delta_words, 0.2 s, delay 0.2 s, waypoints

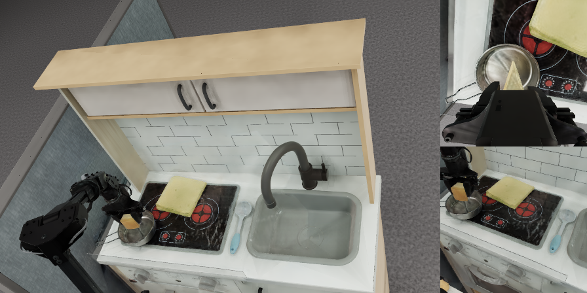R -491 830 611, 0 100 0, 100 0 -7, 34. Camera 970, -23 71 67, 95 31 0

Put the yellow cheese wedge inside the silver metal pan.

R left 10 down 48 away 1 tipnear 1 close 6
